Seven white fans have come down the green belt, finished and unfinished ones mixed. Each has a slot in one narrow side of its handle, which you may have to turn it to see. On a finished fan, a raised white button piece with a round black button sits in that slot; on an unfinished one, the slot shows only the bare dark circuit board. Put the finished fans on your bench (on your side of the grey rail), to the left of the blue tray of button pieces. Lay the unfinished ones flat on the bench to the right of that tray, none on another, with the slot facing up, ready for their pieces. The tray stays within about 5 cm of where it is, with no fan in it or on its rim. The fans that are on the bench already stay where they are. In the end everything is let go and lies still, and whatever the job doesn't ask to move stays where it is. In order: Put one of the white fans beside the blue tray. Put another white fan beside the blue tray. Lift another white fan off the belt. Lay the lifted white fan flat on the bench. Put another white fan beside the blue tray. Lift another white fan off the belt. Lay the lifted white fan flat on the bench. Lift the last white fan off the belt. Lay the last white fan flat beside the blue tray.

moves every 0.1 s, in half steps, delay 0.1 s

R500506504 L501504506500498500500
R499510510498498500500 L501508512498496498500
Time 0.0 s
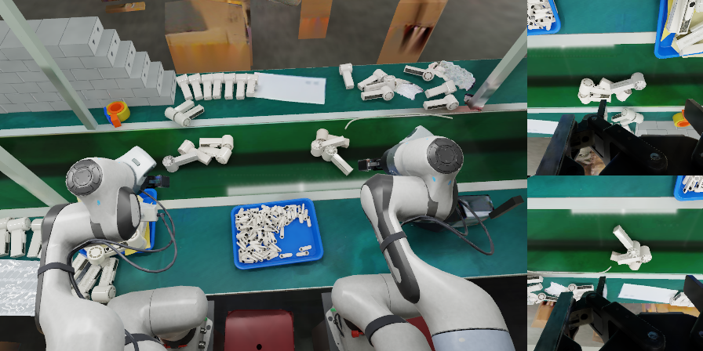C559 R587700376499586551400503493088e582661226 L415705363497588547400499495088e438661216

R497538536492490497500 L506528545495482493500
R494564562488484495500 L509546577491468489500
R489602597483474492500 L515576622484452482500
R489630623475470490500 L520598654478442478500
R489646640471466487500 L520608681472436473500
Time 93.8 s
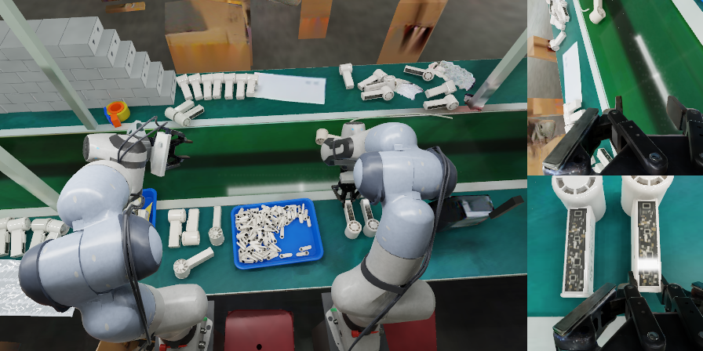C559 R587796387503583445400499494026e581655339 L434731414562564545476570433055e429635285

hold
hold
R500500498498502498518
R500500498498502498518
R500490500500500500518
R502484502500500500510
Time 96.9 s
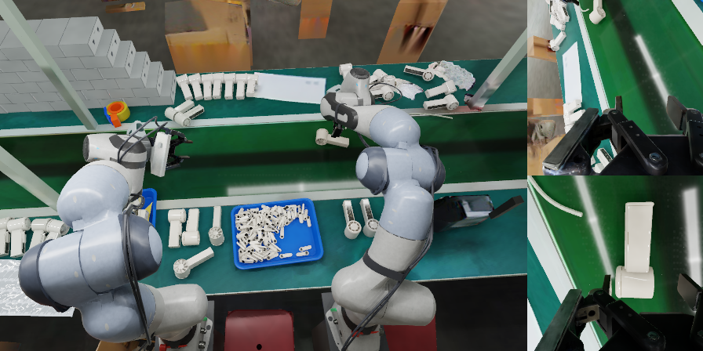C559 R579776473493599510482508402078e588672353 L433732414562564545476570433055e429635285

R500502504
hold
hold
hold
hold
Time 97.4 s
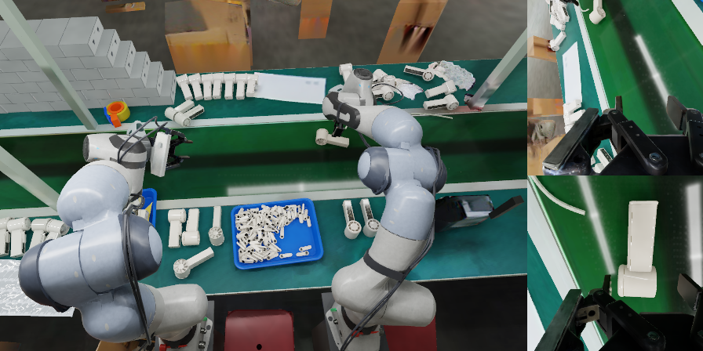C559 R579777473490599511482509402078e589672353 L433732414562564545476570433055e429635285

hold
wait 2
R500500498497500494500
R502500498497500486500
R504502500493502469500
R510506503488504451500
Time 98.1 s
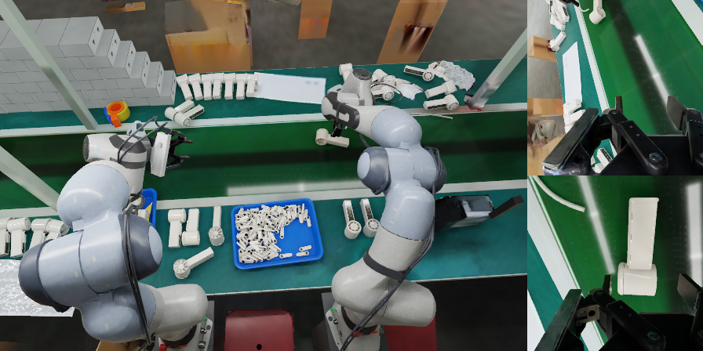C559 R578777473492599510483509402078e587673354 L433732414562564545476570433055e429635285

R513520509486504451500
R514536519490504461500
R522552522492504473500
R536564519494506481500
R543568516493506485500
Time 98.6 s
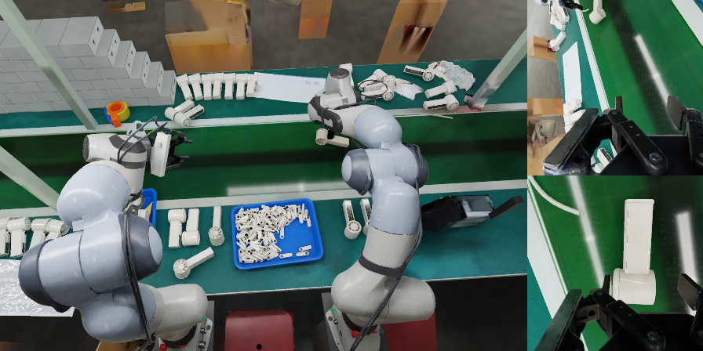C559 R576782473508600504484505401078e580677357 L433731414562564545476570433055e429635285

R541566512493506487500
R534558505495506488500
R530552501495504488500
R526534498497504488500
R522518500499504488500
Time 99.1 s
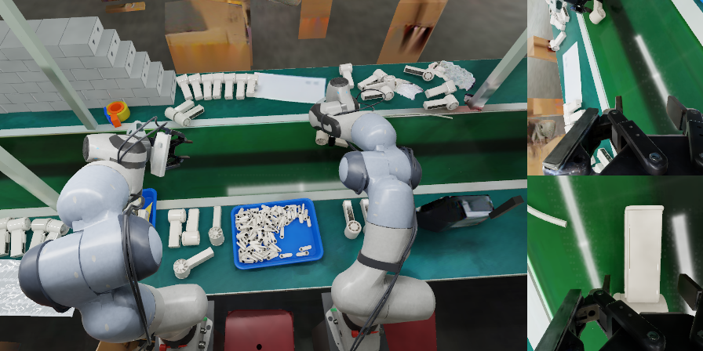C559 R580796472509600499482501402078e581686361 L434731414562564545476570433055e429635285

R522504506501502488500
R519496508501502488500
R519494510501502488500
R519494508501502488500
R519494508501502488460
R520494506501502488460
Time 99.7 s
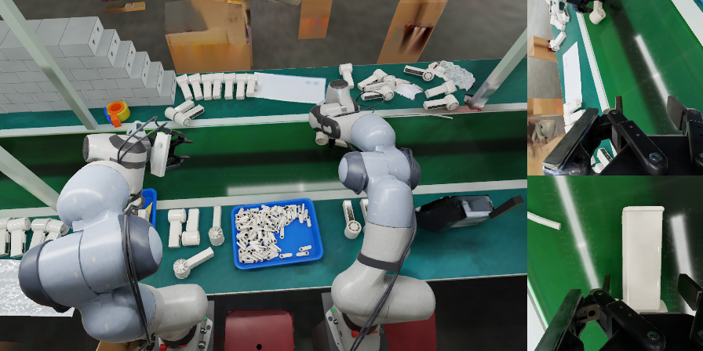C559 R580797472510600499482501402076e581687361 L434731414562564545476570433055e429635285

R516496505501502490460
R510498503499502492460
R504498500498500496460
R500500500498500498464
R500500500500500498464
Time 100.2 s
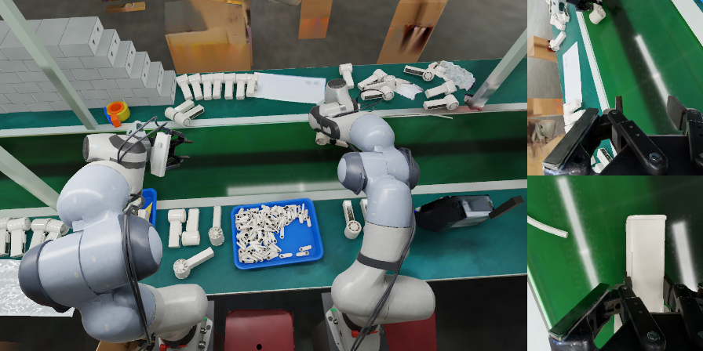C559 R582796473514599499481502402036e580687362 L434731414562564545476570433055e429635285

R500502500500500500464
R500498500
R500496500
R500474500
R500452500
R500412500
R498378496
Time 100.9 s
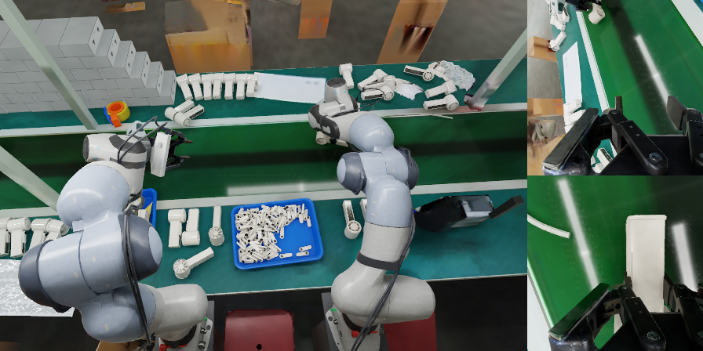C559 R583794474515599499481502402036e580686361 L434731414562564545476570433055e429635285

R497366494
R493368489
R491404487
R487442485499496506490
R487474487497496506490
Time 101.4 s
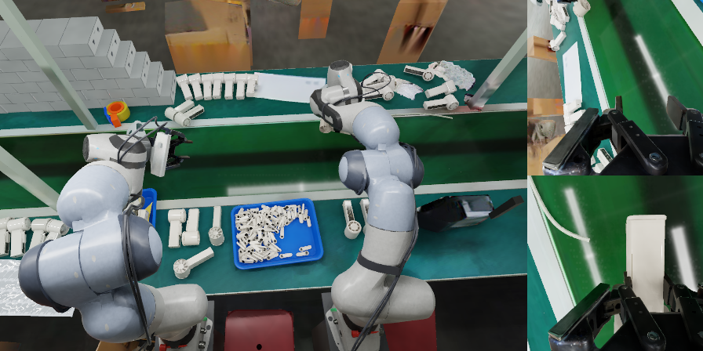C559 R584774475517598500479503402036e579680358 L434731414562564545476570433055e429635285

R485492487497496508490
R485496487497496508490
R487494489499496508490
R487494489499496508490
R487494489499496508490
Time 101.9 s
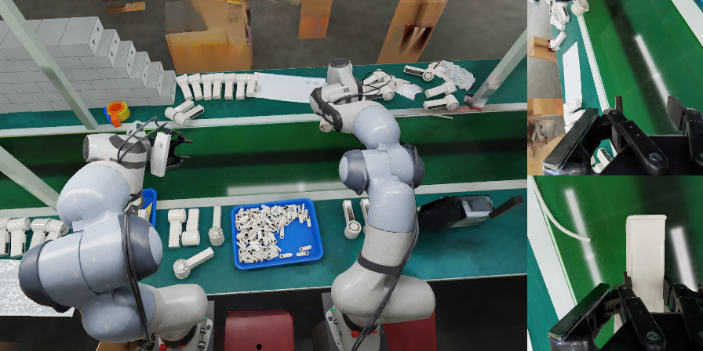C559 R583774474517598499480503402036e579679358 L434731414562564545476570433055e429635285

R489492491499496508490
R495492491499498506490
R499492494
R502496496
R500500500
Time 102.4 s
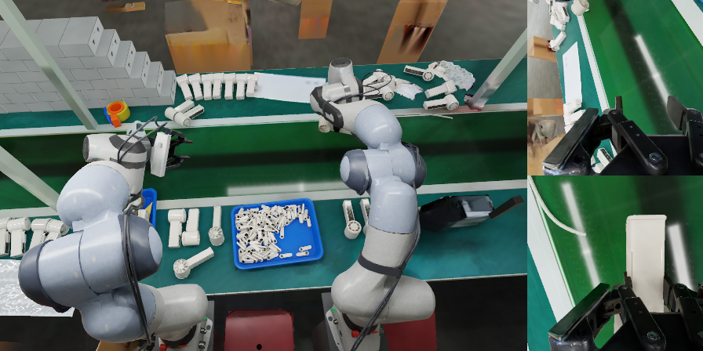C559 R582773473514599499481501402036e580678357 L434731414562564545476570433055e429635285

hold
R498504504
R498502504
R500502504
R500502504
R502502504
R502502504
R502502504
R500502504
R500502504
R500502504
R500502504
R500502504
R500502504
R502500504
hold
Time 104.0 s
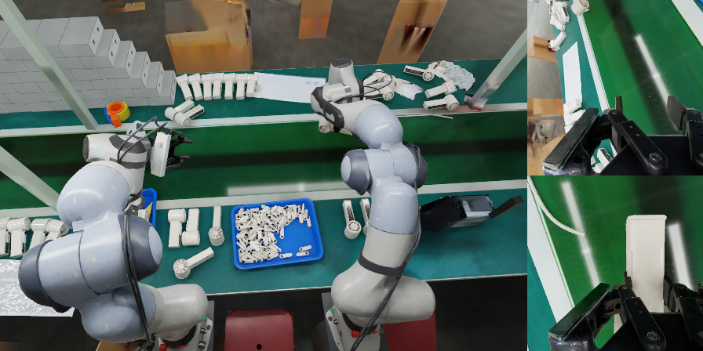C559 R582773473514599499482501402036e580677357 L434731414562564545476570433055e429635285

hold
hold
hold
hold
hold
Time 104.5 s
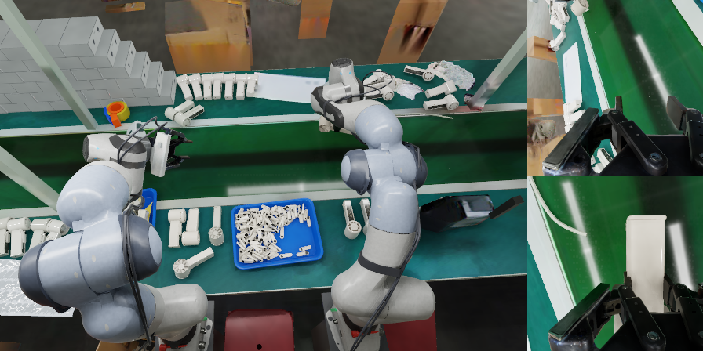C559 R582773473514599499481502402036e580677357 L434731414562564545476570433055e429635286

R495498493500496500490 L508502505500502498500
R489494489498494500490 L515502507500504496500
R461480468497474506490 L551508519501514486500
R432466448495456510490 L583514532504524478500
R395444416493434515490 L626524554505538466511
R370426388490420519490 L652536576506548460511
R358414367490410523490 L668546594506554456509
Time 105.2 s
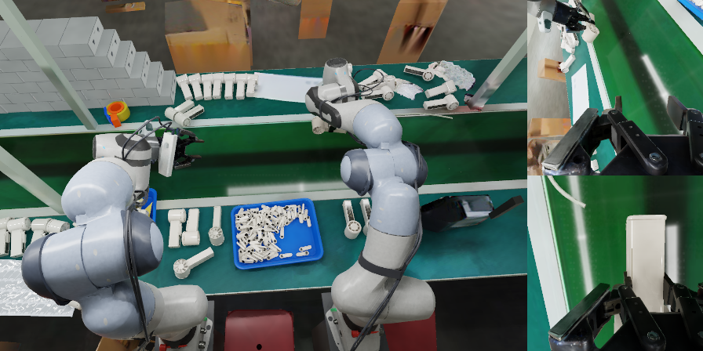C559 R568769469508600499509498400036e579671353 L451730415577553536477576439066e429638294

R357410354490404523490 L675556604504556454500
R361414351490402523490 L677558607504556452500
R367420351490402521490 L675558606506554452500
R369424351488402521490 L656550597506548456500
R369426355488402521490 L637542587506544460500
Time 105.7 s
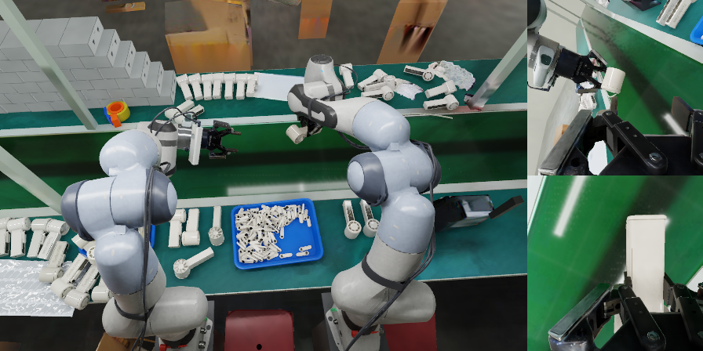C559 R541754450495600495561499420036e577657342 L481736427595530509479583448066e428648320

R374428362488404521490 L594530569505532468500
R377430368490408519490 L561520556504522476500
R400440386492422517490 L527512539503512484500
R421450402493434513490 L508504527501506490500
R456468430495456508490 L498500518501502494500
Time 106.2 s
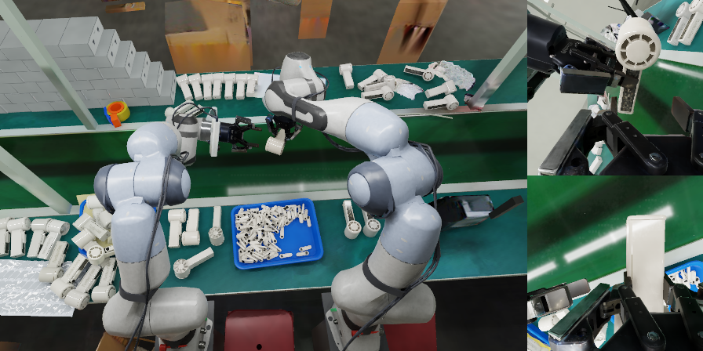C559 R512740428487598483595507470036e574651334 L498741436599515493483587453066e429665339

R482482450496472504490 L497498512
R499492468498486502490 L497500510
R508496477498492502490 L497502508
R510496479 L497504508
R510496479 L497504506
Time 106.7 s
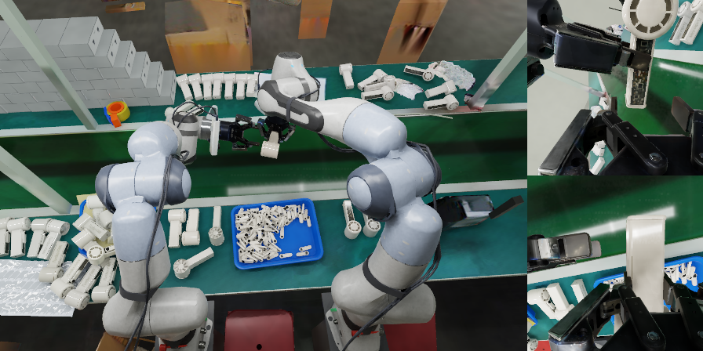C559 R509738424487597481598509481036e573650332 L498740436599515493483587454066e429666340

R510496479 L497504506
R510496479 L498502504
R510496481
R509494485
R507494489
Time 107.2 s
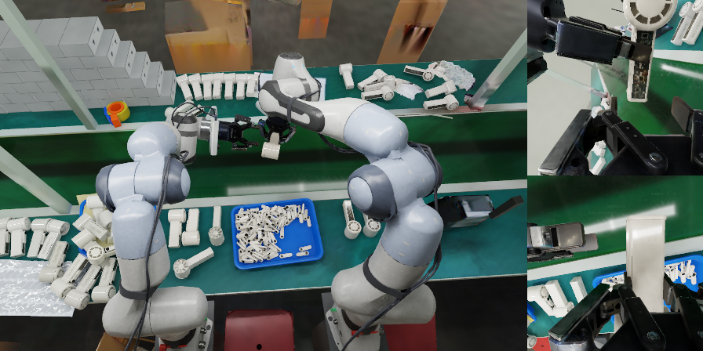C559 R510738423487597479598509482036e573649332 L498741437599513493485587454066e428668341

R503496494
hold
hold
R498502504
R497502506
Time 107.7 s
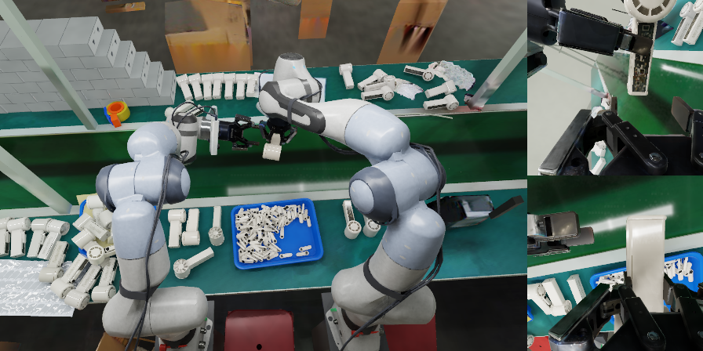C559 R510738421488597480598509482036e573648330 L498741437599513492485587453066e428668341

R497502506
R497502506
R497502506
R497502506
R497502506
R497502506
R497502506
R497502506
R497502506
R497500506
R498500504
hold
L498504498
L498504498
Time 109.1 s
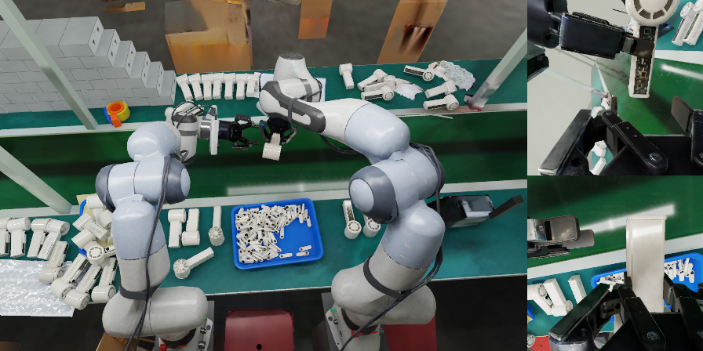C559 R510738422487597480598509482036e573648331 L498741437599513492485587453066e428667341

L498504498
L506506503502502498500
L513506507506504497500
L536508503507506495500
L556510501507510495500
L573510497507512493500
L579514497507514493500
L574514501507512493500
L566516504509512493500
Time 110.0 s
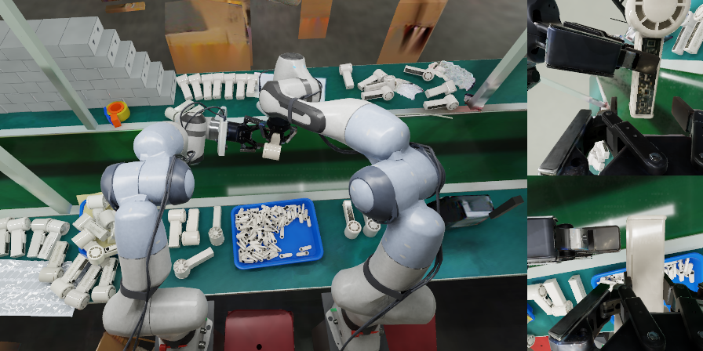C559 R510738422487597480598509482036e573648331 L509740433598511486484587454066e431668342

L543516512509508493500
L526516518507504495500
L512514521507502495500
L506514523507500495500
L506512523506500497460
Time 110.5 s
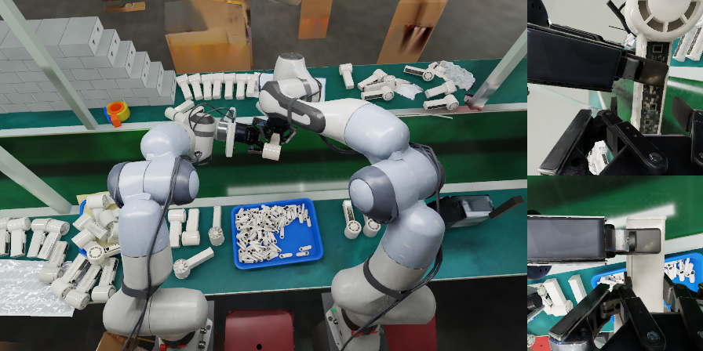C559 R510738421487597480598509482036e573648331 L514741432598510483483588455066e433670343

L506512523506500497460
L506510521504500496460
L507508517504500496460
L503502510502500496466
L499500506502500498474
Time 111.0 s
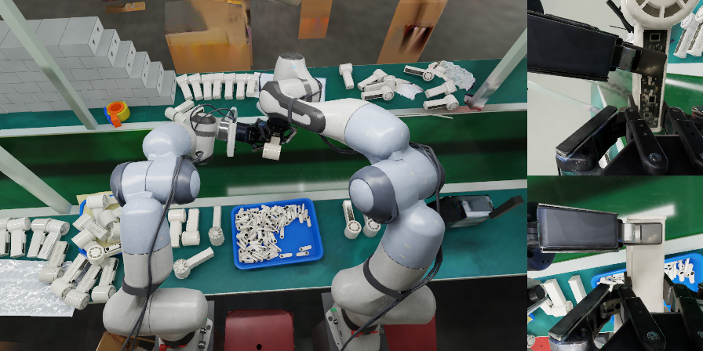C559 R510738422487597480598509482036e573648331 L515742434598509483484589457026e433672345

R496498496 L496500504500500500474
R495498493 L494500501500500500474
R497498494 L496500502
R497498494
R497498494
R497498494
R497498494498498498520
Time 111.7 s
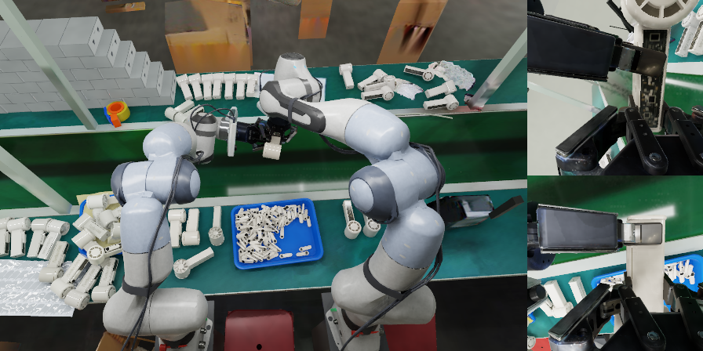C559 R510738422487597480598509482036e573648331 L515742434598509483485590458026e433673345

R499498494498498498520
R498490496498498498520 L498502500
R502482498498500498513
R509462507 L497510492
R519444514 L495518488
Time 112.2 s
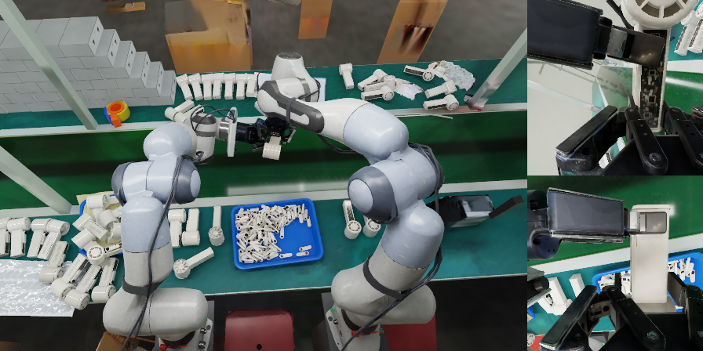C559 R509736421488597479598509483056e573648330 L515744435598509483485589458026e433674346

R530422523 L502536478501502506490
R542406528502506498500 L509554469503502512490
R579410541507512495500 L539560445507506533490
R614420553511518493500 L569558424511510551490
R649450558513524489500 L604550399517512574490
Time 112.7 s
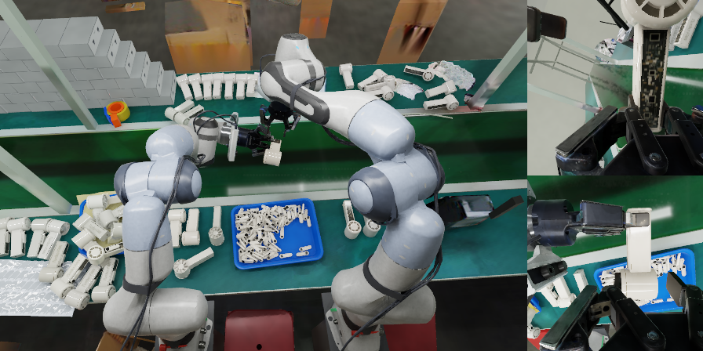C559 R515720426488598482598509480056e574648329 L517755432596519482475589461026e437673345

R671476560513528485500 L624536379522514588490
R658496549513524485500 L627526365523514599490
R639508541511520485500 L617522358523512601490
R596514525509512489500 L603526361525510601490
R565516514507506489500 L592534370525508599490
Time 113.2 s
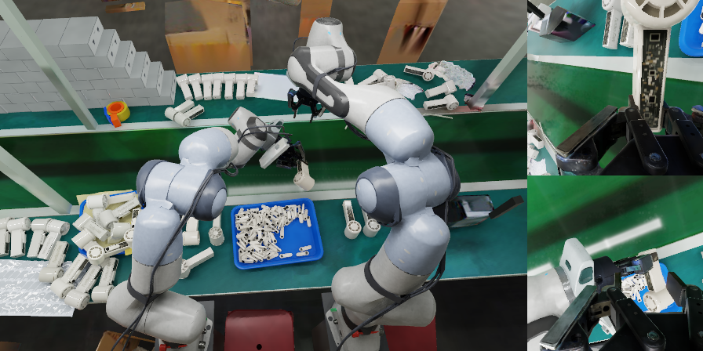C559 R538716435490599490594506466056e577646327 L546765413566572478425563480026e457663332

R544514506507502491500 L585542381526508595490
R534512503507502491500 L584546391526508593490
R532510501505502492500 L574556414525506581490
R534510501505502492500 L568568438522506570490
R534510503505502492500 L543586470515502552490
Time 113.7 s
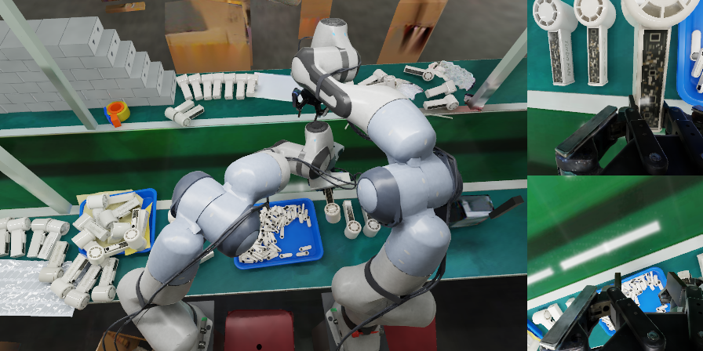C559 R539716436490599491594506466056e578645326 L564774390519597488402519493026e476662319

R534510503505502492500 L520600496511500537490
R528510501503500494500 L497598514506498523490
R520506500 L480586520503496514490
R510502499 L476558520503494508490
L480534516504496504490
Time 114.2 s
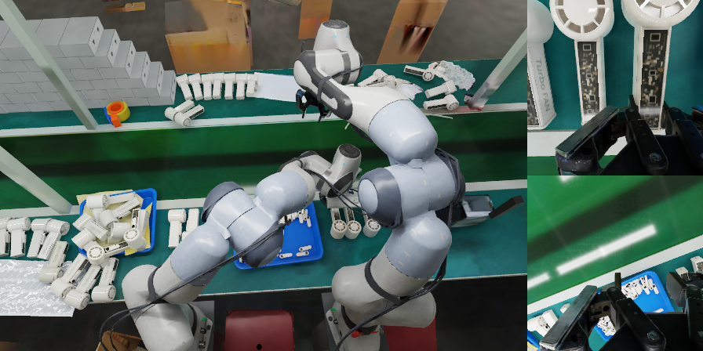C559 R543717436493599492594504465056e578645325 L570794386501600491400501497026e489675319

L487508511504496502490
L489494509504496502490
L489488509
L489488509
L487488507
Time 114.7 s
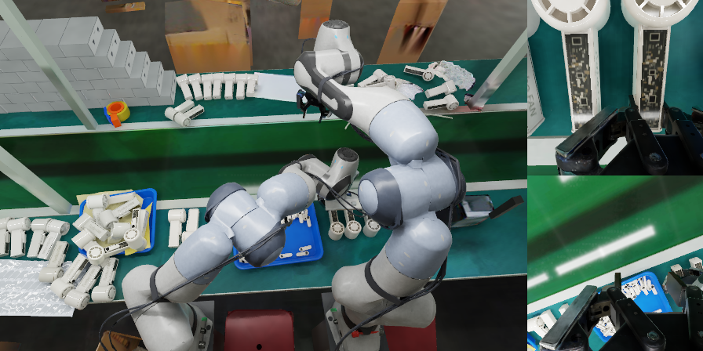C559 R544717436494600493594504465056e578645325 L569798386501600492400500496026e490678320

L487490507
L489490507
L492490503
L494490499
L496490496
L499490494
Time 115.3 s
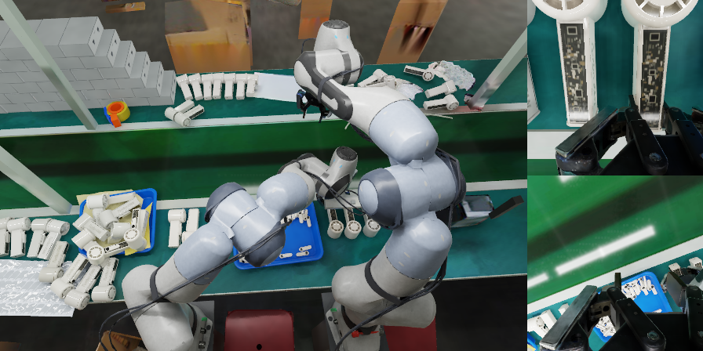C559 R544717436494600493594504466056e578645325 L568798388500600493400500494026e490678320

L497492494
L495494493
L492498495
L490500495
L492502495
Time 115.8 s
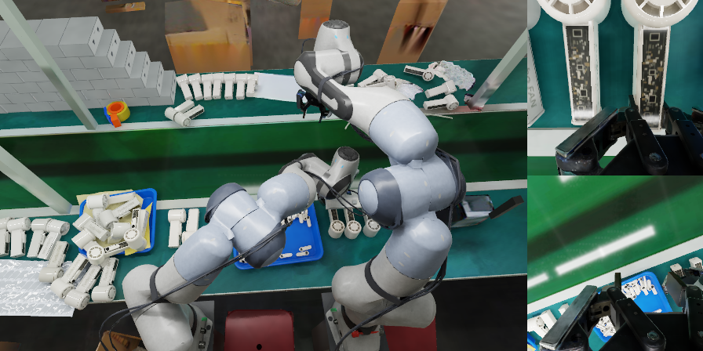C559 R544717436494600493594504466056e578645325 L569797388500600494400500494026e490677319

L494502495
hold
hold
hold
hold
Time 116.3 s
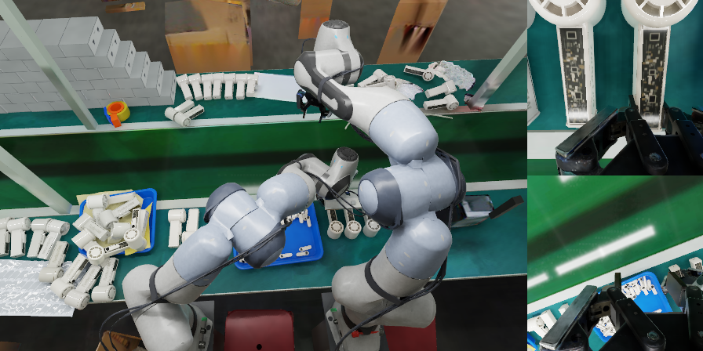C559 R544717436494600493594504466056e578645325 L567797387500600493400499494026e490676319

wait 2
L502500500500500500518
L502500500500500500518
L502492500500500500518
L502484500500500500511
L500464500
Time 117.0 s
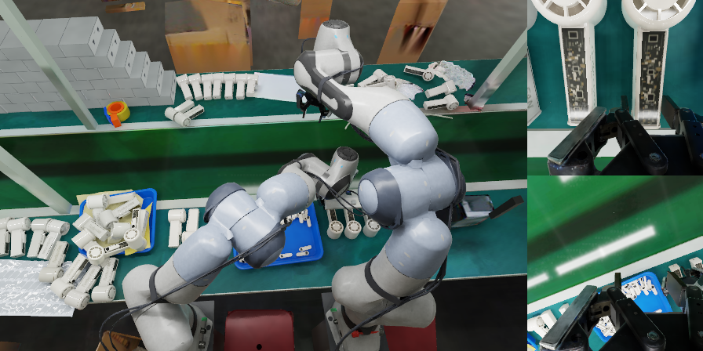C559 R544717436493600493594504466056e578645325 L568796388500600494400500494044e489675319

L498446498
L498422500
L496404500
L496408500
L494418501
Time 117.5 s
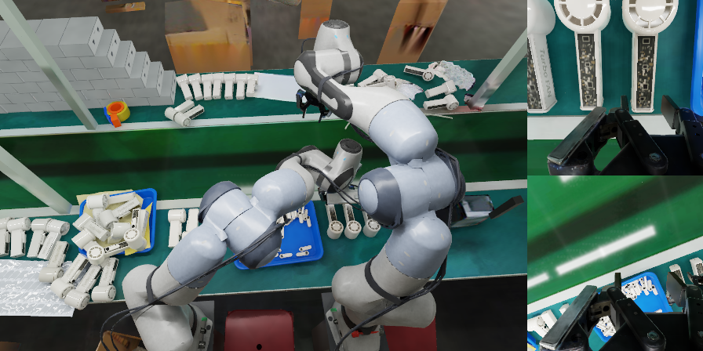C559 R544717436493600493594504466056e578645325 L568782387500600493400500495044e487670317

L494452503
L496482504
L498504504
L498514504
L498514504
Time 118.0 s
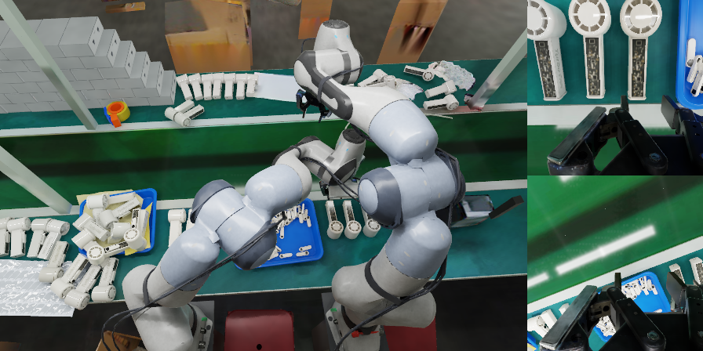C559 R544717436493599492594504466056e578645325 L568774387500600493400500495044e484666315

L500514504
L502512504
L501510506
L503508506
L503506506
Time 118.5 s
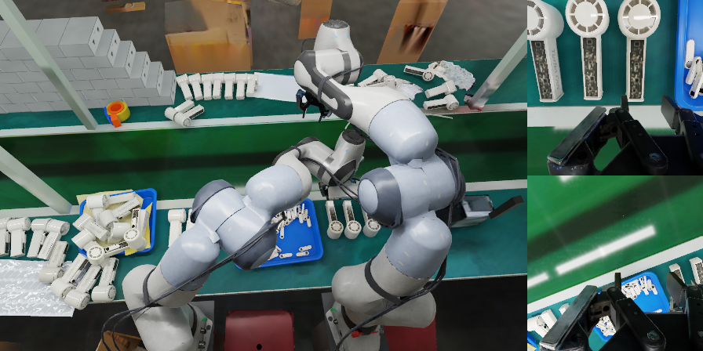C559 R544717436493599492594504466056e578645325 L567775387500600493400499494044e484666315

L506504505
L508500505
L508498505
L508498505
L506500503
